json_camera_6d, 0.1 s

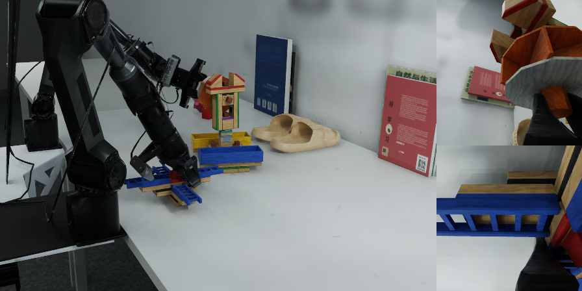R -61 75 1117, 43 77 47, -44 -28 85, 31. L -21 -148 1368, 75 38 -54, -37 92 13, 24. Camera 451, 1 -95 -30
{"right": {"position": [-0.061, 0.075, 1.117], "rotation": [-0.788, 0.573, -0.226, -0.444, -0.275, 0.853], "gripper": 0.031}, "left": {"position": [-0.021, -0.148, 1.368], "rotation": [-0.545, -0.108, -0.831, -0.372, 0.920, 0.125], "gripper": 0.024}}

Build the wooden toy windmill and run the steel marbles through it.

{"right": {"position": [-0.061, 0.075, 1.117], "rotation": [-0.788, 0.573, -0.227, -0.445, -0.274, 0.852], "gripper": 0.000}, "left": {"position": [-0.021, -0.148, 1.368], "rotation": [-0.545, -0.110, -0.831, -0.373, 0.920, 0.123], "gripper": 0.000}}
